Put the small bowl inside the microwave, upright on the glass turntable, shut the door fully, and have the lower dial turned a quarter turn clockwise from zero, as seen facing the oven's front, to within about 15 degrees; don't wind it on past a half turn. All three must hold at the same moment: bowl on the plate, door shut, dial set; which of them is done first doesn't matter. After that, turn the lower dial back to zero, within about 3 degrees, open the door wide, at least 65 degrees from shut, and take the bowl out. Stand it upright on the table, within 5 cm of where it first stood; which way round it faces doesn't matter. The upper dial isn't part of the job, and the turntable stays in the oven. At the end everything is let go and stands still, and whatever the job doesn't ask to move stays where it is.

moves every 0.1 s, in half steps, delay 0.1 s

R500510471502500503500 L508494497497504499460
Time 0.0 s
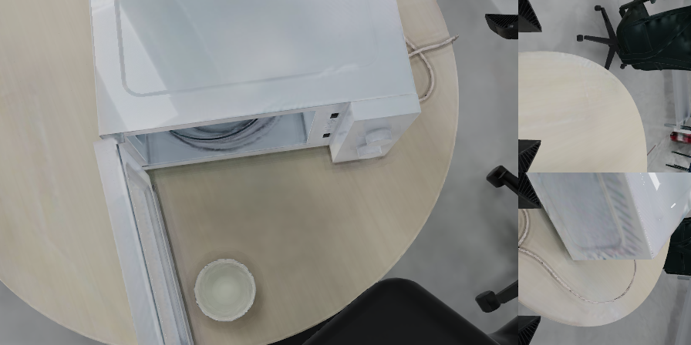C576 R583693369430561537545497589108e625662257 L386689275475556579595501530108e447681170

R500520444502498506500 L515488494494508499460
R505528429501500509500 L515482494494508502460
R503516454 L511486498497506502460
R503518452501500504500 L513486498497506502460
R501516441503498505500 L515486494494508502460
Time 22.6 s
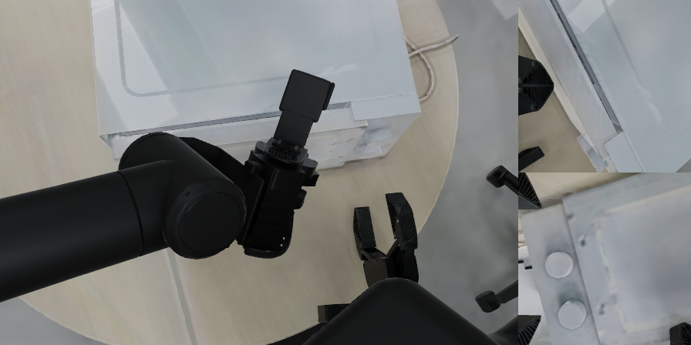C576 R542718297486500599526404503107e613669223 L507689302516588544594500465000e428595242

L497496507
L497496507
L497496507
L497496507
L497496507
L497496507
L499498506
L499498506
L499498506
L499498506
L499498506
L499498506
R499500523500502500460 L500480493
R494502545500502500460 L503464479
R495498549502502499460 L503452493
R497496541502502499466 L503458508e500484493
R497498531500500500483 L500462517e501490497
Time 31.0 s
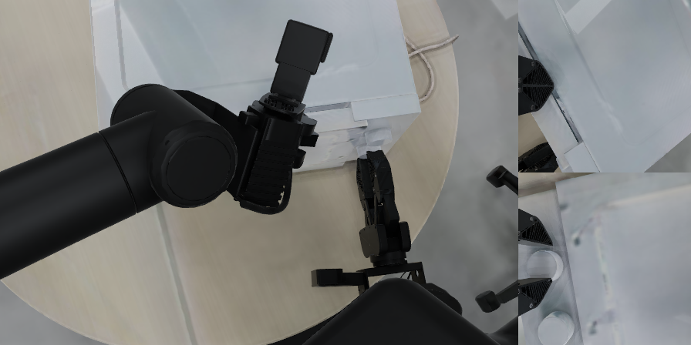C576 R541719310488500599517402502037e610672223 L507681313516588545594500466000e428600244

L497512495
L497512495
L497512495
L497512495
L497512495
L495512493
L495512493
L498512494
L497512495
L495512493
R499500498500500500540 L495510493
R499500498500500500540 L498510494
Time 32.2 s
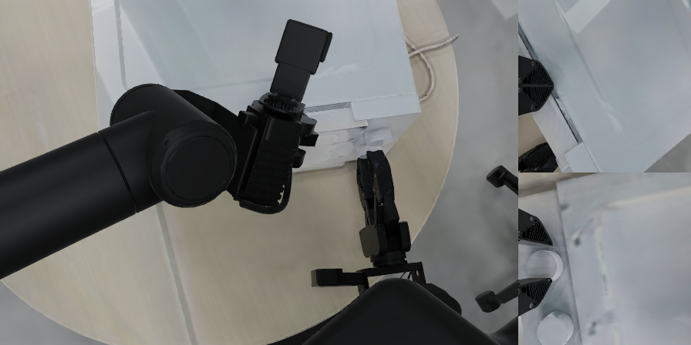C576 R541719310488500599517401503040e610671223 L507681313517587545594500466000e428601244

R505496472501500502540 L497510488
R510492444501500502540 L498510482
R515496441495498513533 L498510472
R520496455491498526522 L500510464
R526494478492498527510 L498510455e479522487
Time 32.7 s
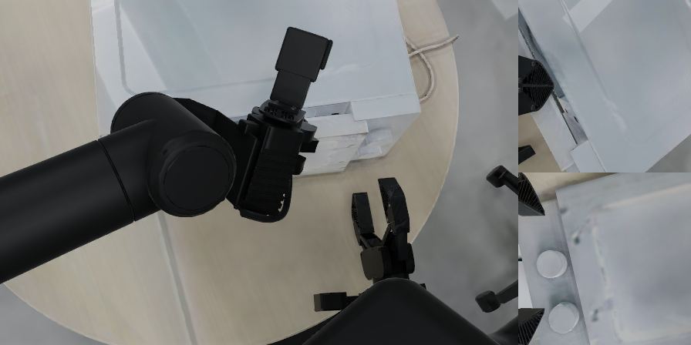C576 R541718300486501599525403505102e612668219 L507681310516587546594500466000e427601243

R525496490492498527500 L497510453e478524486
R519496499496500515500 L499510467
R516496499498500511500 L498510472
R515496497497498517500e521486513 L497510471
R518498498496498515500 L496510469
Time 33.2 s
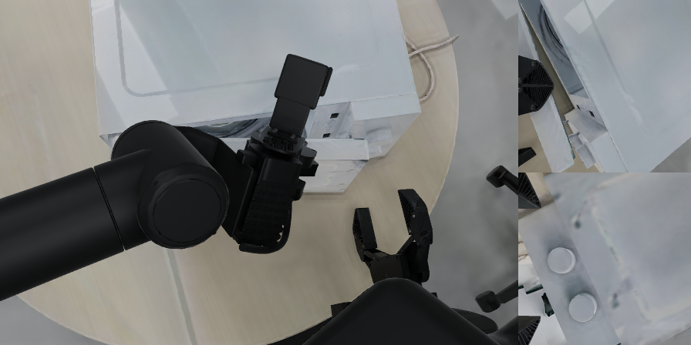C576 R545717297483504599544411511108e618662219 L506681303516587546594500466000e424603240

R514498500498500511500 L496510473
R512498499498500511500 L497510478
R512498499498500511500 L497510478
R514498500498500511500 L497510478
R514498500496498512500 L497510478
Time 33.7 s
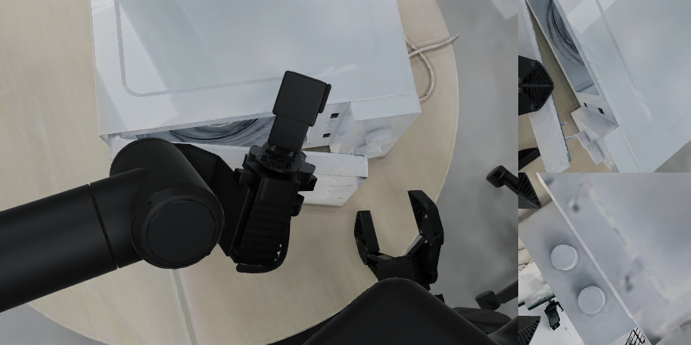C576 R546716296481505598555418515108e622660221 L506681299516587546594500466000e422604238

R514498500497498509500 L496510481
R510498500 L497510485
R507500503 L498510489
R507500503 L499510491
R507500503 L499510491
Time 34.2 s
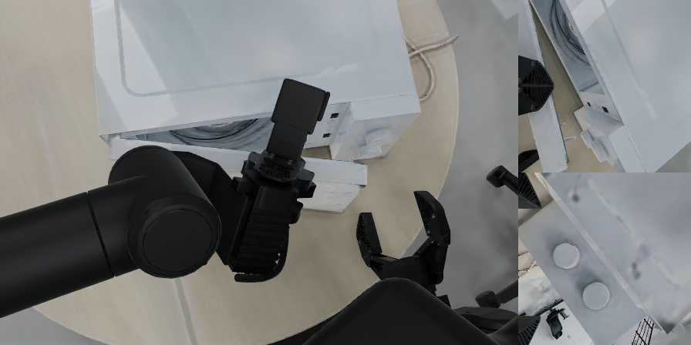C576 R547716296480506598560422517108e624658222 L506681298516587546594500466000e421604237

R505500504 L499510491
L499510491
L499510491
L499510491
L499510491
L499510491
L499510491
L499510491
L499510491
R502498499497500507500 L499498491
R503498498494500516500 L499486491
R503498498494498519500 L503486525
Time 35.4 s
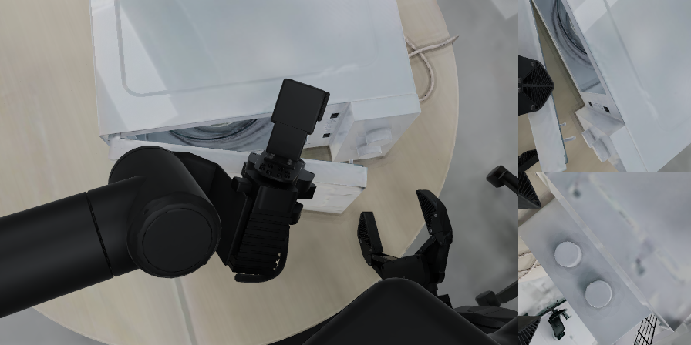C576 R548716296480506598562424518108e624658222 L506681297516588545594500466000e421603238

R503498498494498516500 L506490562
R503498498495500511500 L505494557
R502498496496500512500 L503516532
R502498496495498518500 L501538516
R505500497494498519500 L499538484
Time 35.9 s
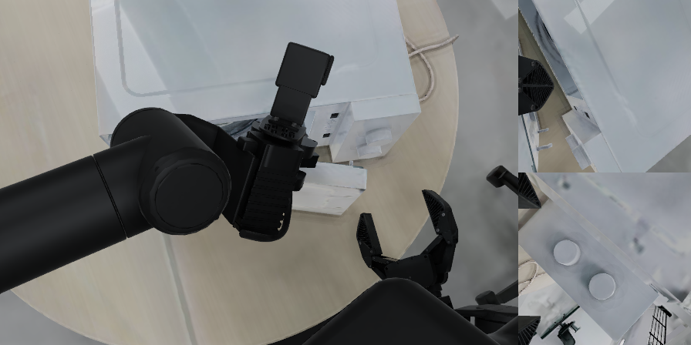C576 R549715296478508597572435522108e626656224 L506681306516588545594500466000e425602241

R506500498492498517500e507488495 L498522462
R503498498492498517500e505488494 L494508446
R505500497491498518500 L492504438
R502500496492498517500 L488504429
R503500498494498516500 L482504425
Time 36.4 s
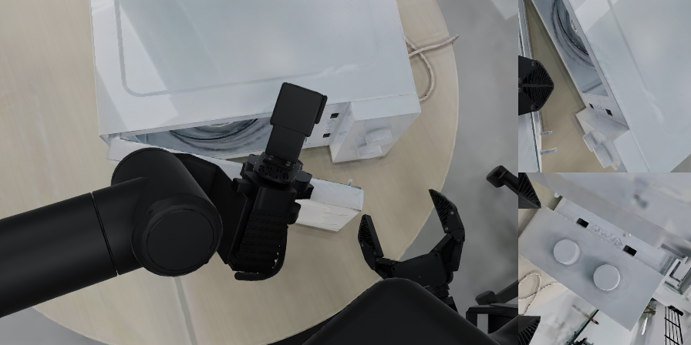C576 R550715295475511596582449527108e628654225 L505685296516588545594500466000e420606237

R502500496496498512500 L487504441
R502500496496498512500 L483504444
R502500496494498516500 L474500438
R501500497495498511500 L479502451
R468502495494498509500 L482504459
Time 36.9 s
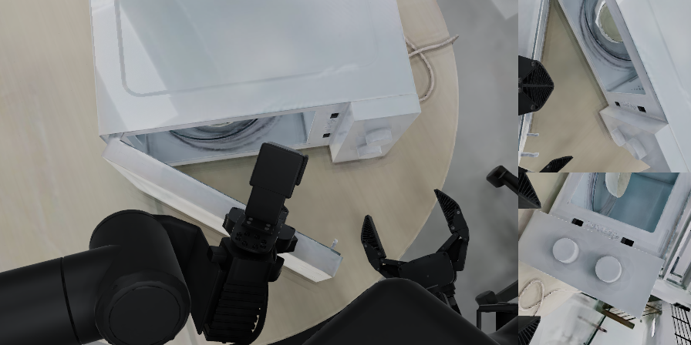C576 R551715295473511596587461529108e629653227 L500685281516588545594500466000e412607227

R438504494493498515500 L475502459
R422502495494498516500 L471502454
R450502498497498509500 L481504469
R450502498495498511500e472524480 L480502470
R434506496493498515500e461532475 L471500464
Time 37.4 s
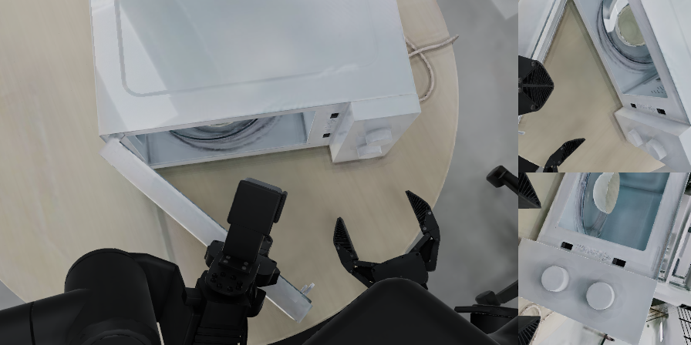C576 R538716294470513594590471533108e624659225 L494685272516588544594500466000e407608218

R425502496492500517500 L465500459
R450500498496500512500 L476502473
R450502498497498509500 L473502475
R434504496495498513500 L464500469
R422502495494498516500 L458500463
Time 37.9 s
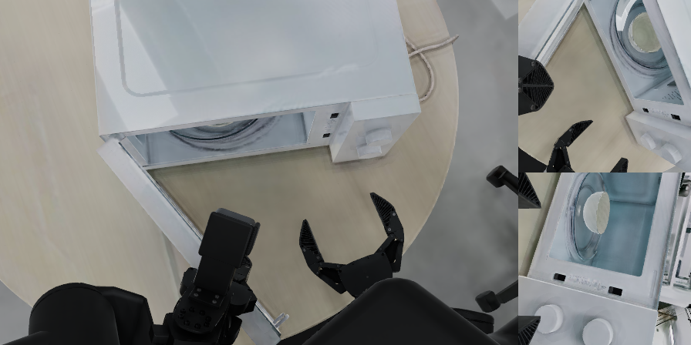C576 R524718294468515594592482535108e615666221 L487685264517588544594499466000e402608205

R449500496495498511500 L474502476
R449500503497498509500 L470502481
R435504508496498512500 L459500475
R423502511496498515500e451538524 L451500471
R450498508497498509500e474526530 L469500483
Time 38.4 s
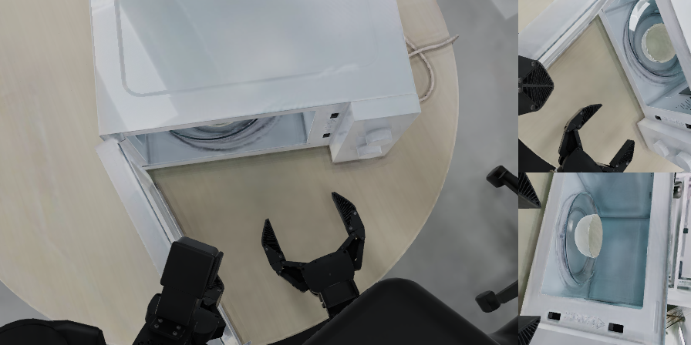C576 R509719294465516592593493536108e605673221 L478685257517588544594499466000e400609189

R451496521499498506500 L475500488
R445502533499498506500 L471500486
R434498542498498508500 L465500485
R459498528e475522541 L477500491
R469498536e481520550 L483500497
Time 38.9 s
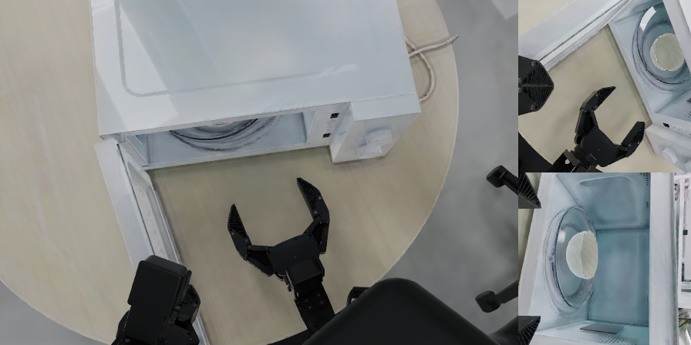C576 R496720301464516592593499537108e596680227 L472685254517588544594499466000e400609177

R458502548 L485500496
R455498555 L485500496
R469496540 L489500498
R479500534e483510543 L493500500
R482504534e487508548 L496500501
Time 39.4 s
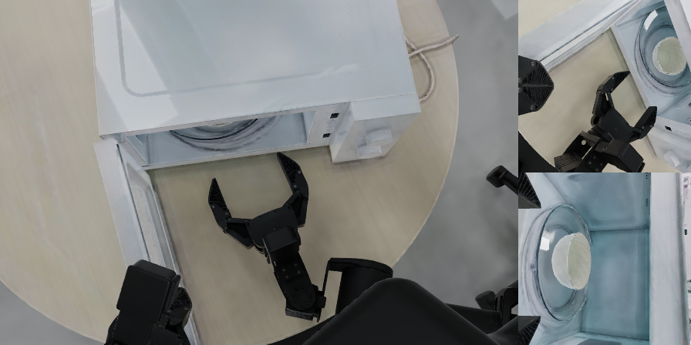C576 R489721312464516592593500537108e590684236 L470685253517588544594499466000e400610174

R479498534 L496500501
R483500524 L496500501
R488502518 L496500501
R490500517e494502531 L496502501
R490500514e495502535
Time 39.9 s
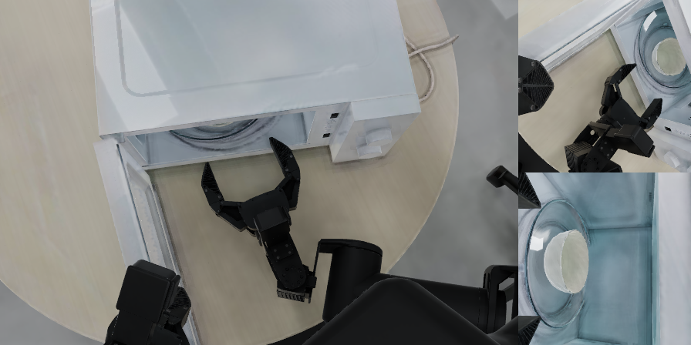C576 R486723318464516592593500537108e587685243 L469685253516588545594500466000e400610174

R488496511
R490498510
R491500511
R491498508
R495496503e499500520
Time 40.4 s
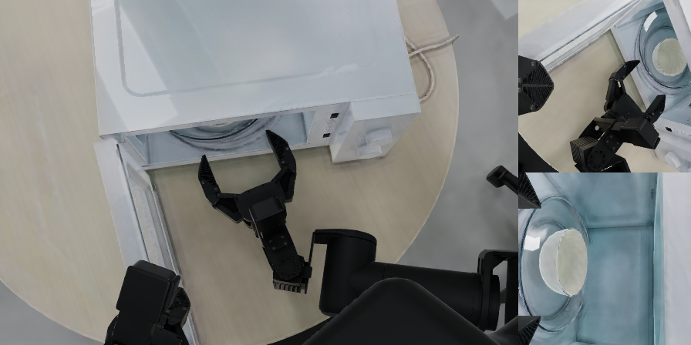C576 R484723321463516592593499537108e586686248 L469685253516588544594500466000e400610173

R496498501e501500519
R494496499
R496498498
R498498497
hold
R485502525 L500484500
R473504552 L500468500
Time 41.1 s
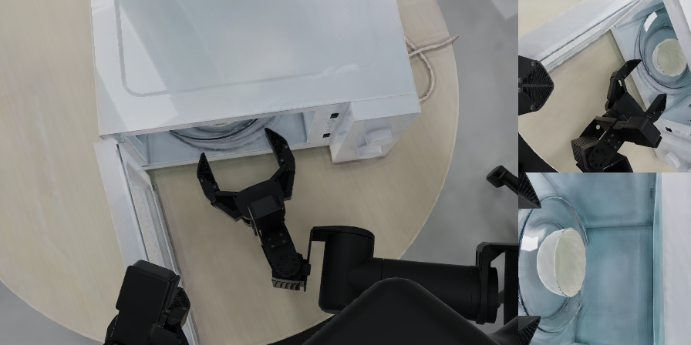C576 R484723322463516592593500538108e585686251 L469685252516588544594500466000e400609173

R470500566 L498460504
R474498561 L498458504
R479498551 L498460504
R485498542e482498537 L497464507
R490498528e491496533 L499476506
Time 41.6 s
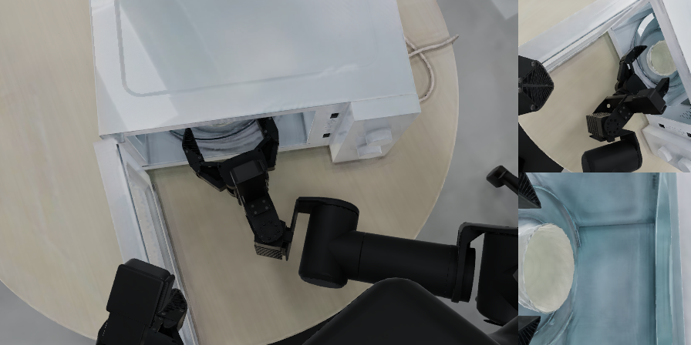C576 R477724335463516592593500538108e578686256 L469676252516588544594499466000e401606173

R490496521 L498490504
R492498520
R492498520
R492498517
R494500516e494496523
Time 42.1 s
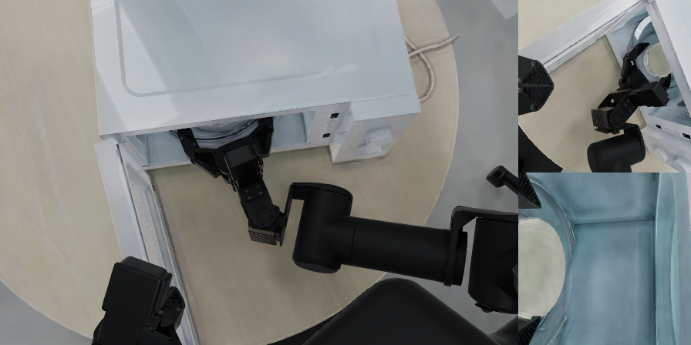C576 R475724340463515592593500538108e576686261 L469674253516588544594500466000e401605173

R496500515e496494527
R493496515
R495498513
R497498507
R498498504
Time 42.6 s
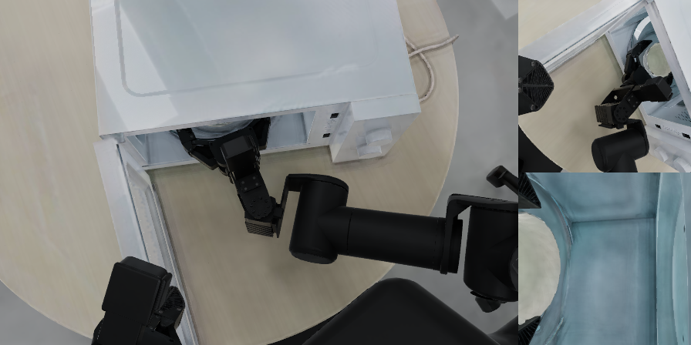C576 R474724343463515592593500538108e574685265 L469674253516588544594500466000e401604173

hold
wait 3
R500500500500500500476
R500500500500500500476
R500500500500500500480
R500500500500500500485
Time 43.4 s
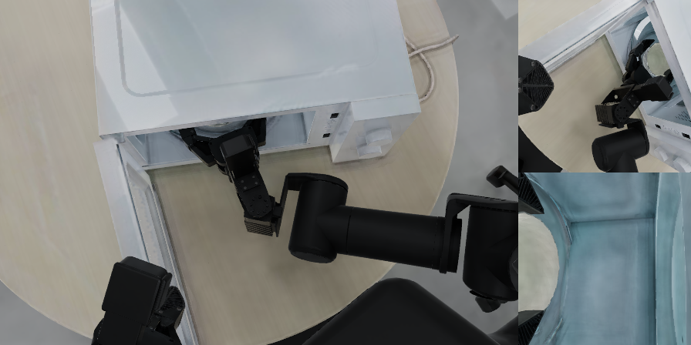C576 R474724344463515592593500538100e574685265 L469674253516588544594500466000e401604173

R500500500500500500485
R500500500500500500485
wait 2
R506486484
R510472469
R516480445
R517494430
R517504423
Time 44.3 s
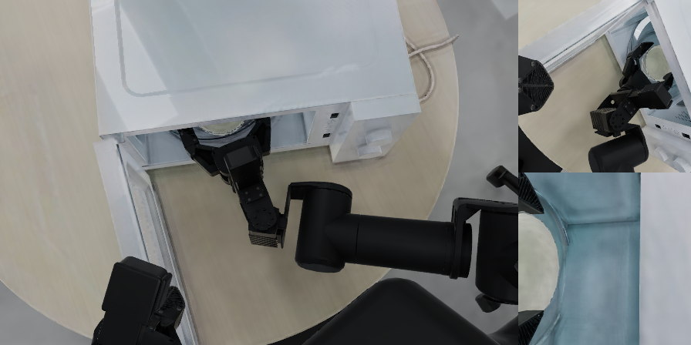C576 R476720337463515592593500537100e578685263 L469674253516588544594500466000e401604173

R511502452
R511502452
R517498440
R517502423
R512502450
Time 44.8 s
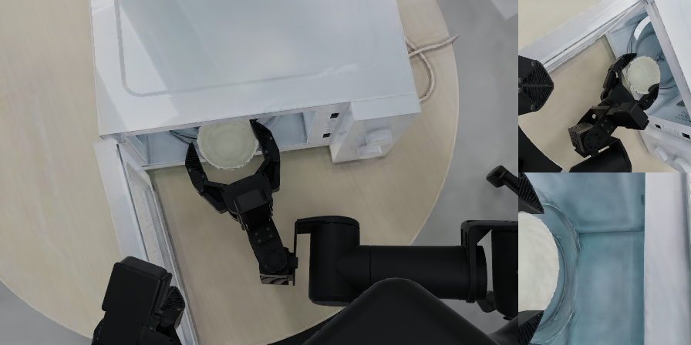C576 R480719322463515592593500537100e583686257 L469674253516588544594500466000e401604173

R512500450
R520496440500498500490
R520502423
R515504451
R519504453500494500490
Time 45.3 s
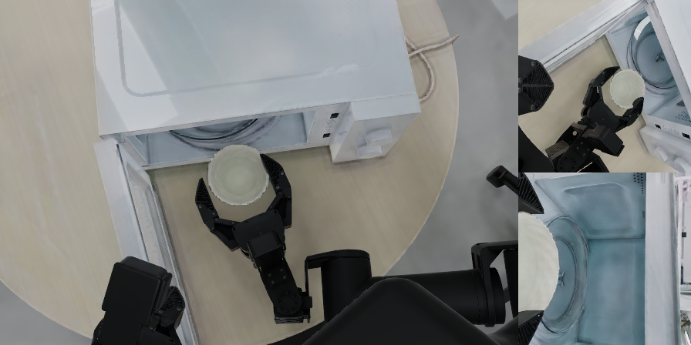C576 R484720308462516591592500538100e588685251 L469674253516588544594500466000e401604173

R529500444500492500490
R536506429499492498490
R522502454e527492472
R527504458500492500490e535486474
R539504451500488500490
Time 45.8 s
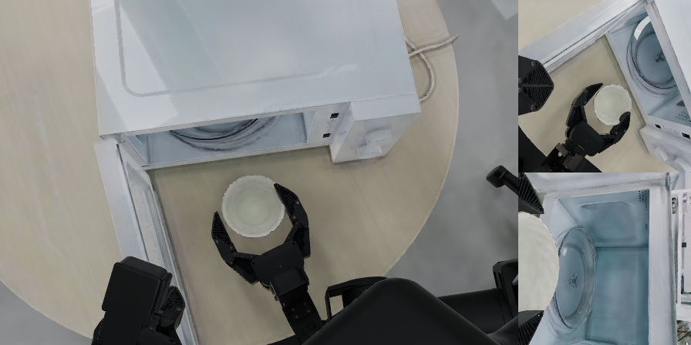C576 R489720295457515589590500544100e596683247 L469674253516588544594500466000e401604173

R550512442499484498490
R531506460500490500490
R532506461500490500490
R541504450500486500490
R551512441499482498490e555468492
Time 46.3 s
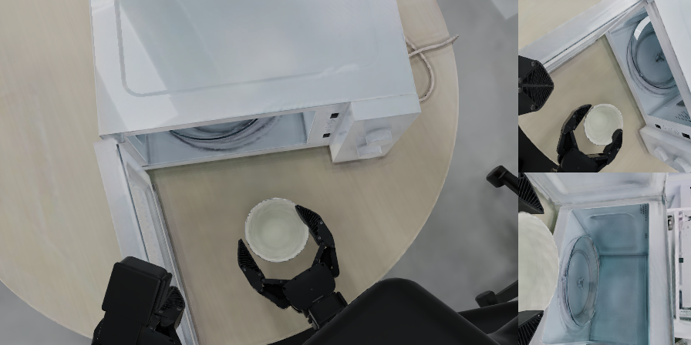C576 R499721285448515584585500553100e606678246 L469674253516588544594500466000e401604173

R532506461499488498490e534478489
R535508462499488498490
R537506451500482500490
R546514437499480498490
R528508459499488498490
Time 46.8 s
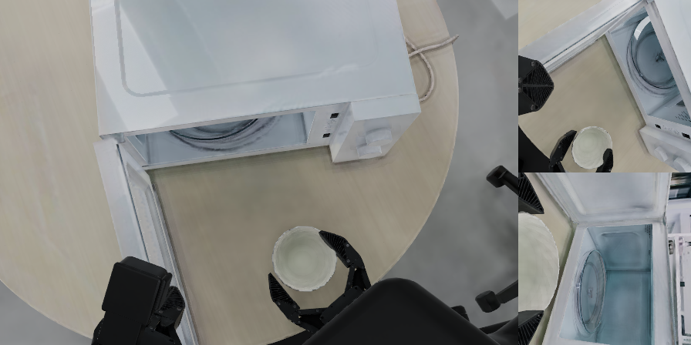C576 R508722273437515576577500564100e615672246 L469674253516588544594500466000e401604173

R495512457499480498490
R472514444500468500490
R484510462502478499490
R467506484501484502490e493506497
R441508485501480502490e482514495
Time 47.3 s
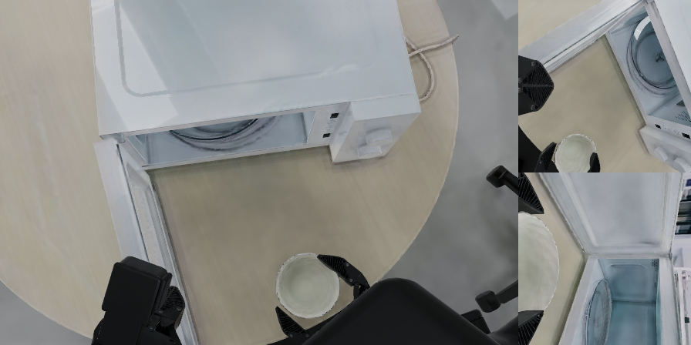C576 R506726262423516562563500578100e617671248 L469674253516588544594500466000e401604173

R433510490500482500490
R457506498500490500490
R455502494501488502490
R439510486500482500490
R427508489501482502490
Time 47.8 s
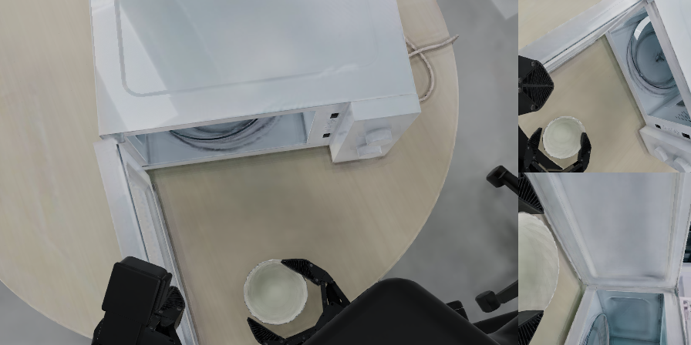C576 R492728259415516550551500586100e612674249 L469674253516588544594500466000e401604173

R455502494501488502490
R462506497500490500490
R458514492500488500490
R456512496501490502490e476514493
R476506497e486508490
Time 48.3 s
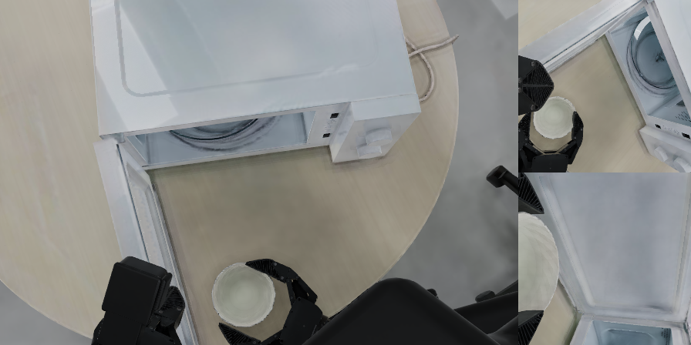C576 R479731257410516540540500592100e605678251 L469674253516588544594500466000e401604173

R488510503
R489518502
R488516503
R492508503500498500490
R492508503
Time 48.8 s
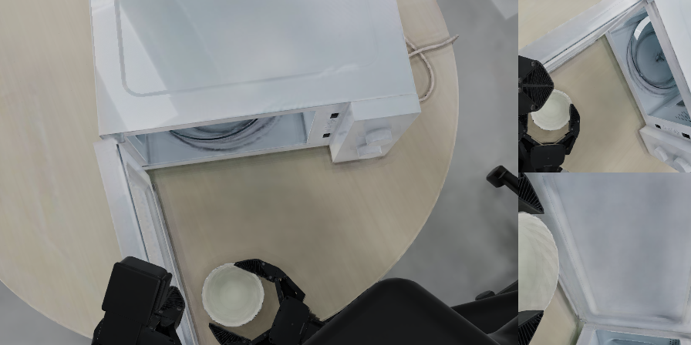C576 R475734257409516538539500592100e601680249 L469674253516588544594500466000e401604173

R493510505
R494510502
R494510502
R494510502
R497506502
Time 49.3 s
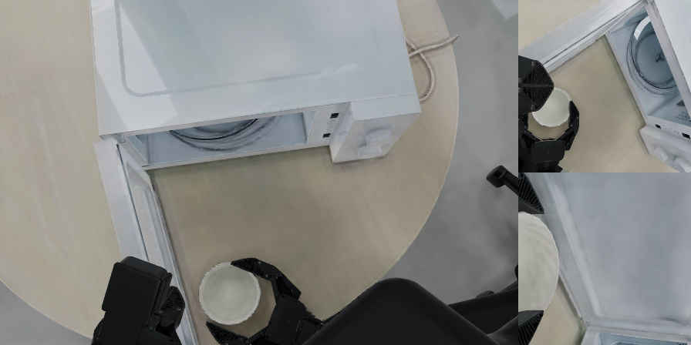C576 R474737257409516538538500592100e599681249 L469674253516588544594500466000e401604173

hold
hold
hold
hold
R500502500500500500514
R500502500500500500508
